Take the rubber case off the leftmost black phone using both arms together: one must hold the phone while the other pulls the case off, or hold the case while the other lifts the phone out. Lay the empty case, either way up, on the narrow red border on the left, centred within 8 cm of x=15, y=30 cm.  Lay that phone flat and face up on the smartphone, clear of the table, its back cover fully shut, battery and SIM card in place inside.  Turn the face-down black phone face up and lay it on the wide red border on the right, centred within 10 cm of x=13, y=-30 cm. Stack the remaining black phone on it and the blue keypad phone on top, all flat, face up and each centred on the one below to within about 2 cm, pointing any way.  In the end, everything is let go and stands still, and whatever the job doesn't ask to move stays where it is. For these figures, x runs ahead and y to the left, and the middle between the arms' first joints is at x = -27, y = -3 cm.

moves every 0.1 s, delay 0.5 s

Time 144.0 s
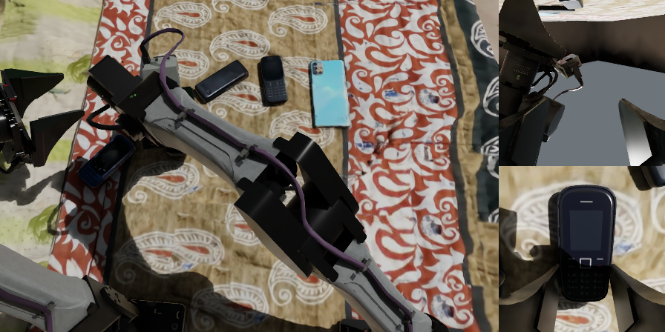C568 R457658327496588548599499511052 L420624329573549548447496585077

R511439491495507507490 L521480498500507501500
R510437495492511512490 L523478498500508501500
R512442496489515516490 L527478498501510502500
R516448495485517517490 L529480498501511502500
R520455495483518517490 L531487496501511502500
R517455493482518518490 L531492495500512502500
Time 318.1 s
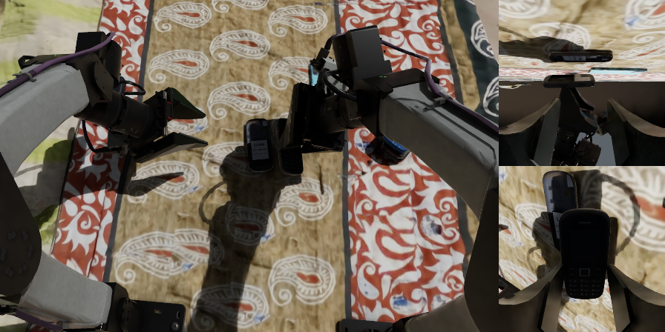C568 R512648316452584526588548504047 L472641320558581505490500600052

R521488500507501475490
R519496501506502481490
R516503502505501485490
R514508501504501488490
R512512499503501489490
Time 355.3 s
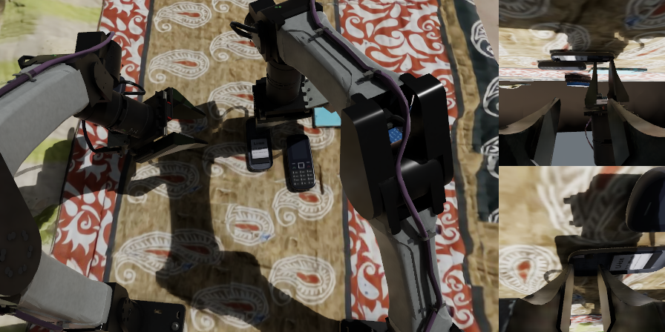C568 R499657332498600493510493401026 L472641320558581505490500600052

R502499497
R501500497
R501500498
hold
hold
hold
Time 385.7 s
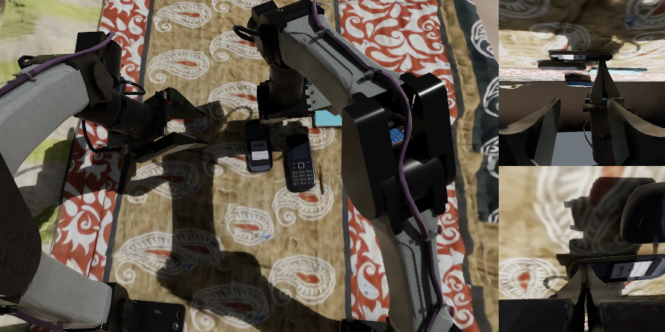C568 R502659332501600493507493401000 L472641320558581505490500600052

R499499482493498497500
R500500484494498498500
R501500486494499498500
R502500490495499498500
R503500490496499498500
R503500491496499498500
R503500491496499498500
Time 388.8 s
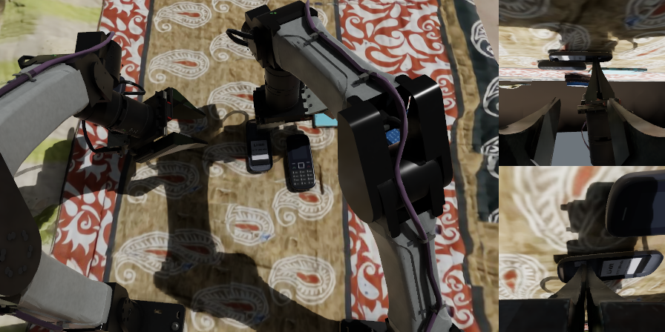C568 R500659328503599490509490401000 L472641320558581505490500600052

R499501508503500502500
R498501509503500502500
R498501509503500502500
R497501509503500502500
R497501509503500502500
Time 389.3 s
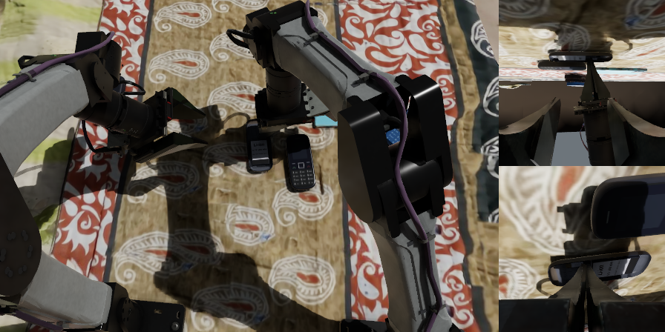C568 R501658326505599486508486401000 L472641320558581505490500600052

R497501509503500502500
R497501509503500502500
R497501509504500502500
R496500510504500502500
R496499509504499502500
R496499509504499502500
R498495505502500501500
R499490500501500500500
R499487501
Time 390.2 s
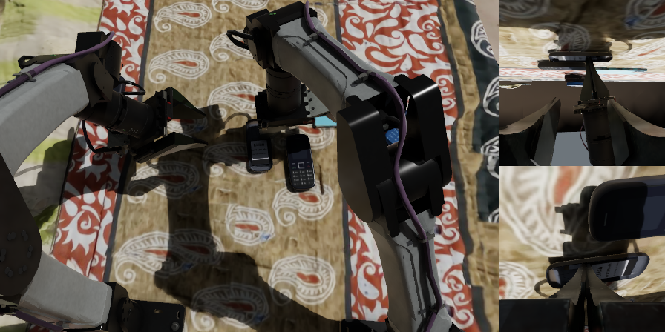C568 R502659325505599485508485402000 L472641320558581505490500600052

R499483503
R498476508
R498471511503500501500
R498472510503500501514
R499475507502500501505
R500485504503500501505
R500492504505500502500
R499497505507499502507
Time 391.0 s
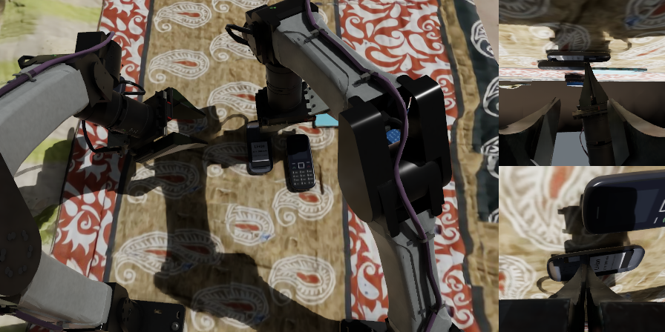C568 R502655325506599484508484402000 L472641320558581505490500600052

R498496508510499504506
R495489516516499506508
R493483520519499507505
R492480523521499508507
R492481524521499508505
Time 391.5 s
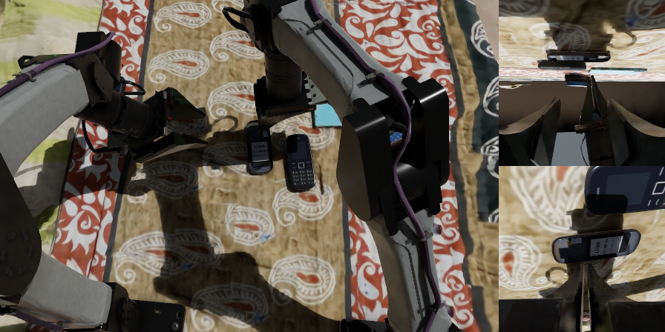C568 R502651325506598483508483402005 L472641320558581505490500600052

R492484524520499507506
R492486524520499507500
R492487524518499506500
R492487523516499506500
R492484524515499505500
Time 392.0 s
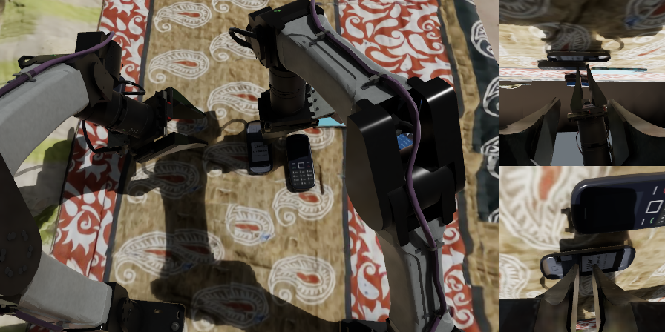C568 R503655323505599486508485401016 L472641320558581505490500600052

R493485522514499505500
R493487521513499504500
R493489520513499504500
R494491520513499504500
R493492520513499504500
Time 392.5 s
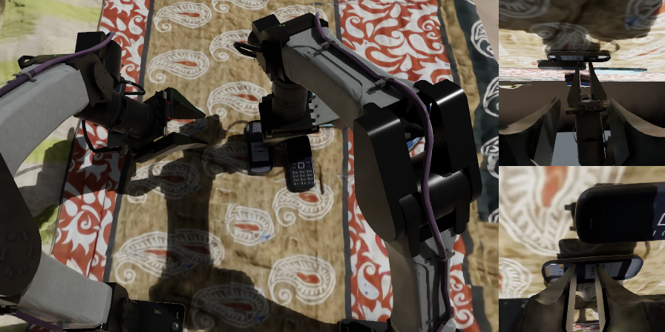C568 R503658323502600492509492401020 L472641320558581505490500600052

R493492520512499504500
R494492520512499504500
R493492520512499503500
R494492520511499503500
R494492520511499503500
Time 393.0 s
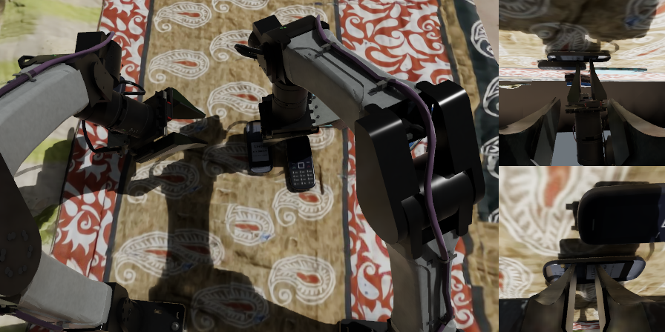C568 R503658324502600494509494401020 L472641320558581505490500600052

R494492520511499503500
R494492520511499503500
R494492520511499503500
R494492520511499503500
R494492520511499503500
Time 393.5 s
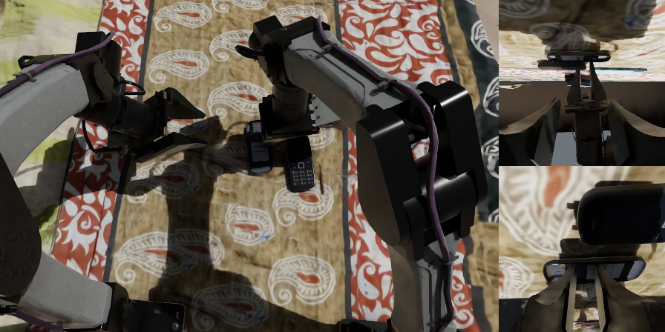C568 R503658324501600494509494401020 L472641320558581505490500600052

R494493518510499503500
R495493514508500502500
R497493510506500502500
R497493509505500502500
R497493508505500502500
R498493508505500501500
R498493507504500501500
R498492505503500502500
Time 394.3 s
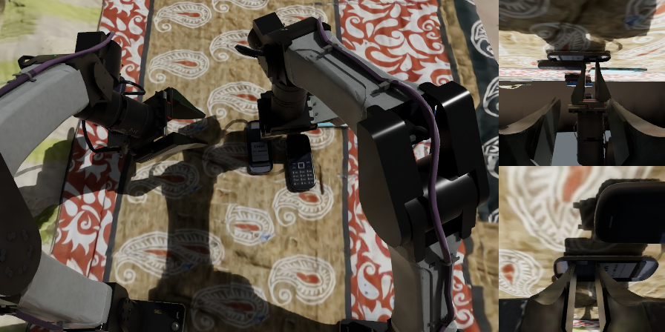C568 R502658326500600500509500400020 L472641320558581505490500600052

R497492504503500502500
R497492504503500502500
R497492504503500502500
R497491504502500502500
R497491504
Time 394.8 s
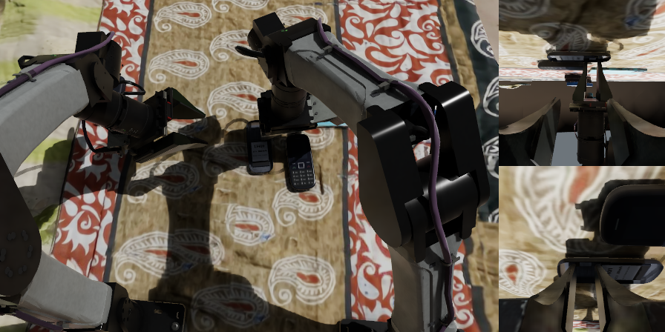C568 R502658327500600502509502400020 L472641320558581505490500600052

R497491504
R497491504
R497491503
R497491504
R497491504
R497491503
R498496502
R499499501501500501500
R499502500500500500500
R499504499
R499504499499500500500
R500507499
R500509499498500499500
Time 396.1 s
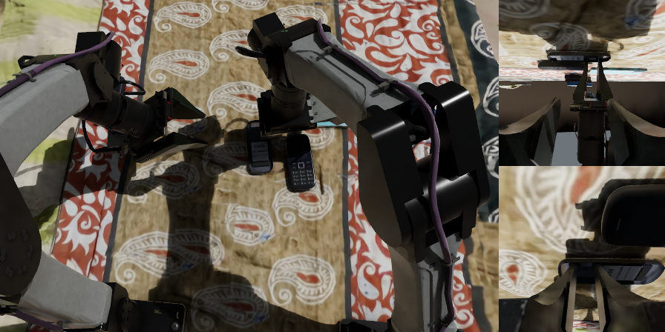C568 R502659328500600502509502400020 L472641320558581505490500600052

R500510498
R500510498
R500510498
R500510498
R500510498
R500510498
R500510498
R500509498
R500509498
R500509498
R500509498
R500509498
R500509498
R500508498
R500508498
R500508498
R500509498
R500509498
R500508498
R500509498
R500508498
R500509498
R500508498
R500509498
R500508498
R500508498
R500508498
R500508499
R500508498498500499495
R500508498498500499495
R500508499498500499495
R500508500498500499495
R500508500499500499495
R500508501499500499495
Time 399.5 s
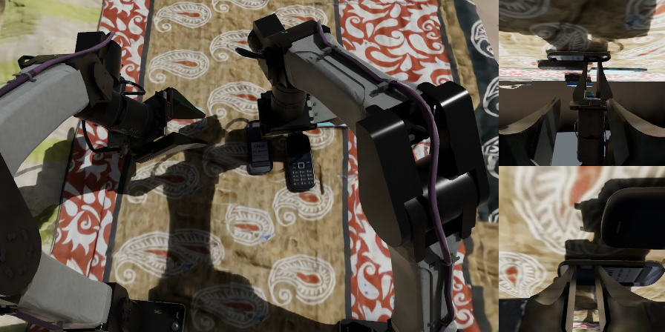C568 R502659328500600502509502400020 L472641320558581505490500600052

R500508501499500499495
R500508502499500499495
R499508502500500499495
R499508502500500499495
R499508502500500499508
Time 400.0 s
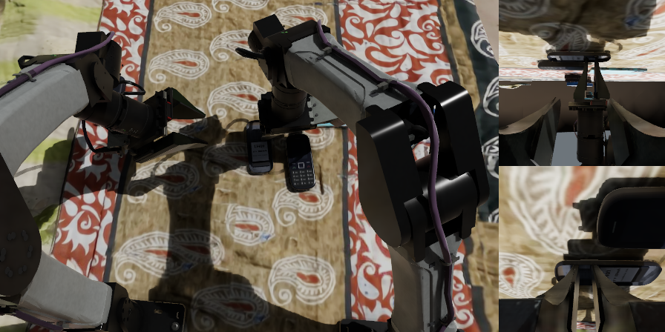C568 R502659327500600501509501400013 L472641320558581505490500600052

R499508502
R500508502
R500508502
R499508502
R500508502
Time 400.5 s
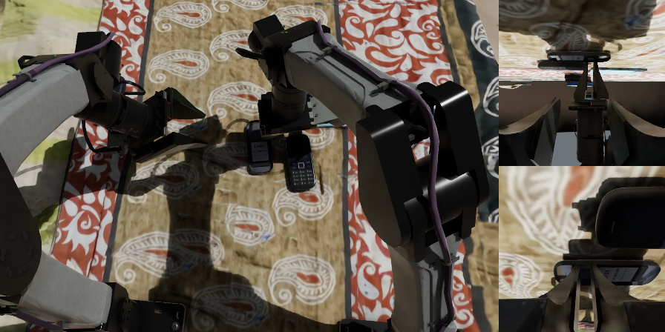C568 R502659327500600500509500400011 L472641320558581505490500600052

R499508502
R499508502
R500508502
R500508502
R499508502
R499508502
R500508502
R499508502
R500507500
R500505498499500499500
R500503499
R500500500500500500500
R500498500
R499496501501500500500
R499493501502500501500
R499491502
R499489502
R498487502503500502500
R498486503503500502500
R498485503504500502500
R498485503504500502500
R498485503504500502500
R498485503504500502500
R498485503504500502500
R498485503504500502500
R498486503503500502500
R498487503
R499488502
R499488502
R499488502
R499488502
